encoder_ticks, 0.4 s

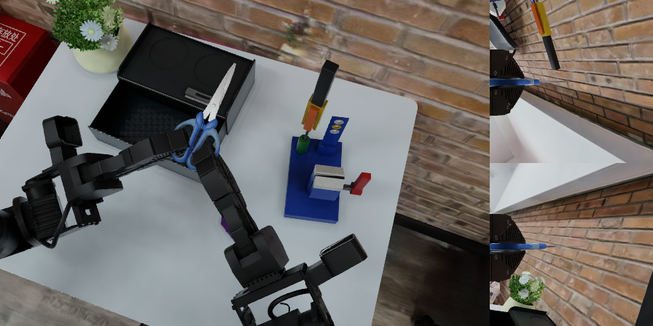R joints -24 -33 81 -128 -84 -36 -13, 356 144 260, 63 76 17, 39 -11 -92, 9. L joints 32 38 19 -121 112 39 -34, 364 188 258, 56 -76 34, -40 11 91, 9. Camera 174 15 771, 35 14 -93, 38 -93 0
1770,1669,2966,590,1096,1635,1898,9,2406,2475,2259,673,3319,2489,1664,9

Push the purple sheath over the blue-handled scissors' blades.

1770,1670,2964,590,1092,1637,1900,0,2407,2478,2259,673,3322,2492,1666,28
